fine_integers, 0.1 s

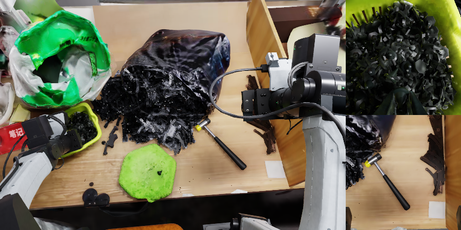R 278 -272 305, 46 -1 -89, -2 -100 0, 98. L 350 298 62, 60 -1 -80, 17 -98 14, 14. Camera 15 -33 774, 48 -3 -88, -8 -100 -2
27775,-27236,30494,30444,-338,7480,9820,35043,29840,6234,28944,3173,9563,1413

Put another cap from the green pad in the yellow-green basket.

27776,-27235,30495,30436,-330,7506,9820,33734,28750,8407,28964,3207,9463,3640
